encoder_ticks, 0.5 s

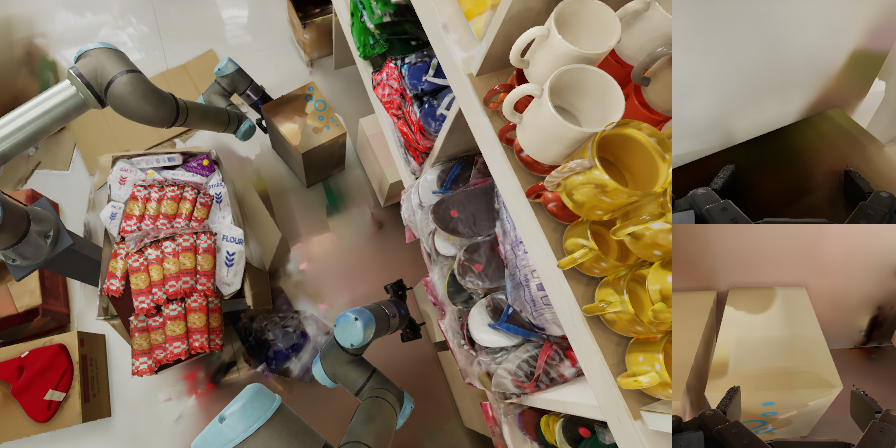R joints 103 -42 109 -192 -106 31, 669 -263 -62, 60 -14 -78, 35 93 11, 88. L joints 95 4 52 -166 -131 107, 800 505 -345, 32 -63 -71, 86 -13 50, 88. Camera 412 -260 1087, 19 25 -95, 78 -62 0
3216,1573,3283,-141,842,2403,88,3132,2094,2642,159,552,3264,88

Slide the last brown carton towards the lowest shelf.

3216,1573,3283,-141,842,2403,88,3100,2084,2661,157,561,3230,88
